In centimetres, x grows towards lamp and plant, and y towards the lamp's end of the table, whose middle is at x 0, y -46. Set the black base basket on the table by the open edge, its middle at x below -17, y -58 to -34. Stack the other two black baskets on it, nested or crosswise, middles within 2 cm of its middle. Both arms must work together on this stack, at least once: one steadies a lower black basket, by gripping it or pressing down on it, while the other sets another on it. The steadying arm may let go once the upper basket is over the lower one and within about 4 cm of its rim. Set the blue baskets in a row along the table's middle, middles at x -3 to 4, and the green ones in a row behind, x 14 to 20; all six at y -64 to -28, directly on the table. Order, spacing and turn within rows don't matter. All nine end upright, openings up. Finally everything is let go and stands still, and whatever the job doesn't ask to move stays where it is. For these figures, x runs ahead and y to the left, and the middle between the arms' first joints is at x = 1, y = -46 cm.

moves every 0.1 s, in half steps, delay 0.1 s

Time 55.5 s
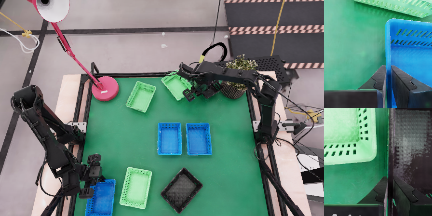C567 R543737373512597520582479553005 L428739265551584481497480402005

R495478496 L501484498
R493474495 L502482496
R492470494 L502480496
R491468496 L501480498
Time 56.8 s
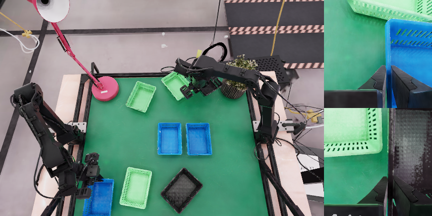C567 R540725371512597520583479553005 L428732265551584481496480402005

hold
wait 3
R498496488500496500495 L504494502
R497492477500492500495 L505490504
R497490471500490500495 L504486506
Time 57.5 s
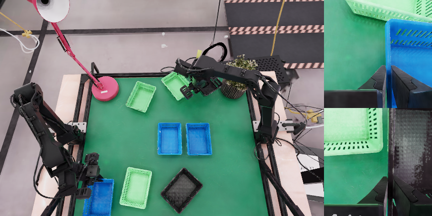C567 R540725370511597521582479553005 L429731265551584481497480402005

R498488473500490500495 L502486505
R499492482500494500495 L501492503
R499494482500494500495 L501496503
R497494475500492500495 L502494505
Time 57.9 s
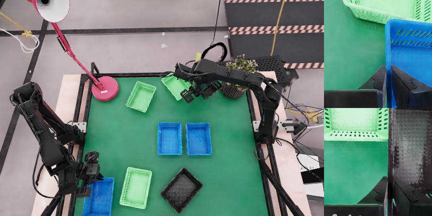C567 R539723365510597521579479558005 L429729266551584481497480402005

R497492471498488499495 L502492505
R499492471498488499495 L502494505
R499490471500490500495 L502494505
R497490471500490500495 L502494505
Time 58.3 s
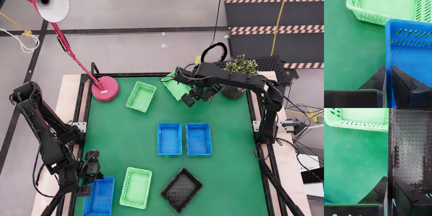C567 R539721360508597522574479564005 L430728267551584481497480402005

R497490471500490500495 L502494505
R500490474501490498495 L503494503
R498494473500490500495 L505494509
R497496471500490500495 L508494512
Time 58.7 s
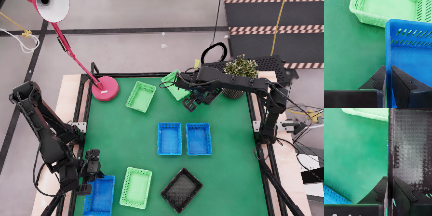C567 R538719353507597522569479569005 L431727268551584481497480402005

R498496469500488500495 L507496514
R497496471500488500495 L506496516
R500496470500488500495 L506496516
R499496471500490500495 L507496514
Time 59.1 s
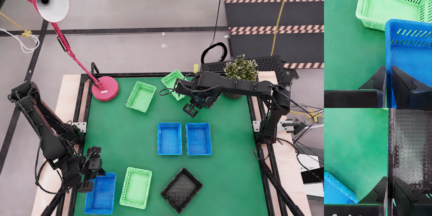C567 R538718348505597523564479574005 L433725271552584481497480402005

R497496471500490500495 L509496515
R497496477500492500495 L506498511
R499498476500490500495 L505500513
R500498474500490500495 L505498513
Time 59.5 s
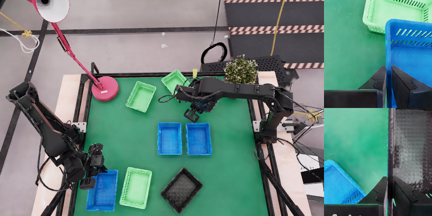C567 R537717343504597523559479578005 L434725274551584481497479402005

R498500469500488500495 L508498516
R498500469500488500495 L509496515
R497500471500488500495 L508498516
R497498471500488500495 L508498516
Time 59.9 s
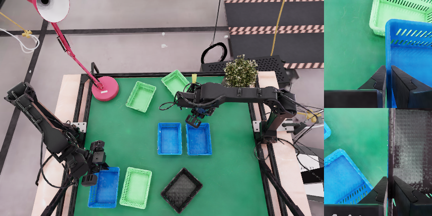C567 R537717337502597524553479582005 L436724276551584481497479402005

R497500471500488500495 L506500516
R500500480500494500495 L505498509
R500500480500494500495 L504500510
R499500476500490500495 L507500514
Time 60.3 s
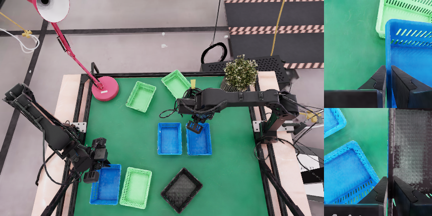C567 R537717332500597524547479586005 L437724279551584481497479402005

R498500469500488500495 L508500516
R498500469500488500495 L508500516
R497500471500488500495 L508500516
R497502471500488500495 L510500517
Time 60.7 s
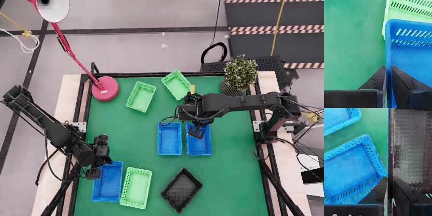C567 R536717326498597524540479589005 L439723283551584481497479402005

R497500471500488500495 L508502516
R499500471500488500495 L508502516
R498500469500488500495 L508500516
R500500470498488499495 L508502516
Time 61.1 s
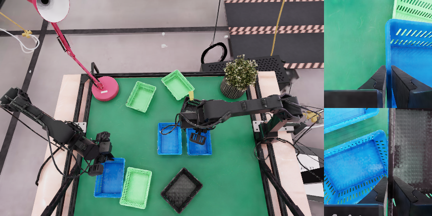C567 R536717321496597524533479592005 L441723286551584481497479402005

R499500471500488500495 L509502515
R499500471500488500495 L510500517
R498500469500488500495 L510500517
R496500472500490500495 L509500515
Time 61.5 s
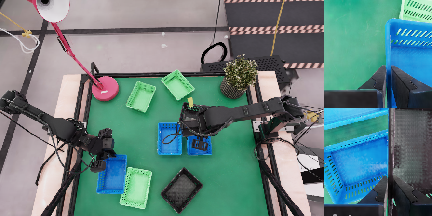C567 R536717315495597523525479595005 L443723289552584481497479402005

R496500472500488500495 L509502515
R497500471500488500495 L509500515
R497500471500488500495 L510500517
R497500471500488500495 L510500517
